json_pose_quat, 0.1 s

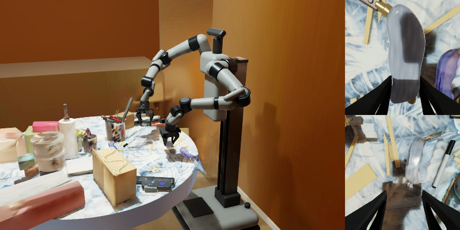R 445 11 108, 6 36 -93, 91 -40 -10, 55. L 383 247 75, 3 -18 -98, -100 -5 -2, 41. Camera 908 1767 825, -32 -88 -34, -94 34 0
{"right": {"position": [0.445, 0.011, 0.108], "rotation": [0.137, -0.828, -0.529, -0.125], "gripper": 0.055}, "left": {"position": [0.383, 0.247, 0.075], "rotation": [0.053, 0.720, -0.688, 0.074], "gripper": 0.041}}

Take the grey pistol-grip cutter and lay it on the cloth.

{"right": {"position": [0.457, 0.028, 0.099], "rotation": [0.086, -0.847, -0.519, -0.072], "gripper": 0.057}, "left": {"position": [0.384, 0.269, 0.059], "rotation": [0.015, 0.723, -0.691, 0.015], "gripper": 0.000}}
